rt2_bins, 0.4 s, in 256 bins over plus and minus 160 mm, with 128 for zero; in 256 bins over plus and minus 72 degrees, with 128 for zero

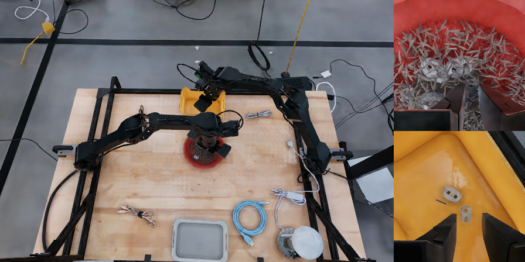R 290 -18 59, 19 29 -94, 84 -55 0, 18. L 77 -33 16, 4 -3 -100, -52 -86 1, 8. Camera -311 7 1015, 43 1 -91, 2 -100 0

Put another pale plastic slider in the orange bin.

0 128 128 128 128 128 128 197 128 131 144 125 127 127 255
